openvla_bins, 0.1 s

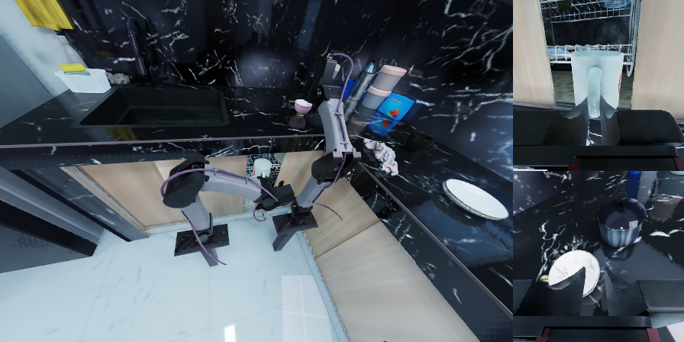R 285 -355 705, 38 -49 79, 88 45 -14, 28. L 32 33 693, -8 -28 96, -99 -7 -10, 13. Camera 335, 11 -68 -72

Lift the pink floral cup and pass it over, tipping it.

128 128 128 128 128 128 83 128 128 128 129 128 129 0
